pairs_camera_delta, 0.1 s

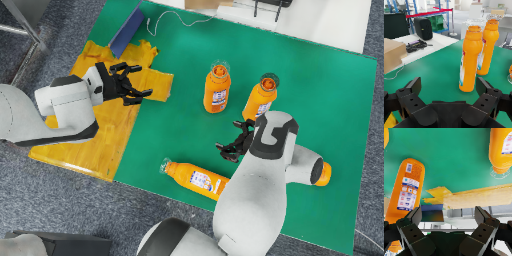R 112 21 1050, -58 -25 78, -63 74 -23, 83. L -153 -157 1080, 85 -27 45, 42 86 -29, 85. Camera 1223, 0 -32 -95

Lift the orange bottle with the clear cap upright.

R: position x=-35 y=+27 z=+0 rotation rx=-6.8 ry=+6.3 rz=-3.9 grip=-3 | L: position x=+0 y=+0 z=+0 grip=-1
